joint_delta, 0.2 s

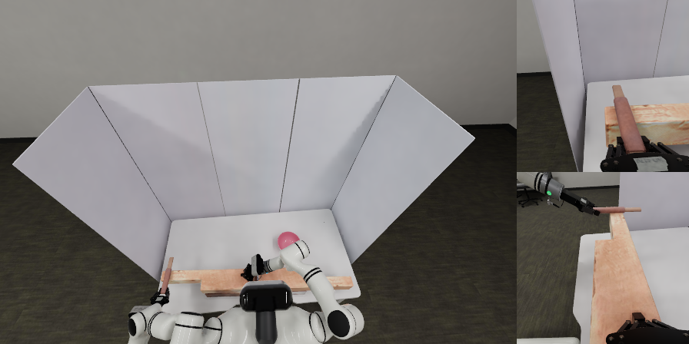R joints 99 110 128 -70 -76 48 -163, 281 94 157, 1 72 -70, 100 -2 0, 0. L joints -15 -80 -121 51 50 -95 160, 222 510 158, 87 -2 -50, -2 -100 -1, 30. Camera -77 34 1421, 66 -4 -75, -5 -100 1

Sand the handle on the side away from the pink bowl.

R502501498499500494501500 L482502501545502484525470
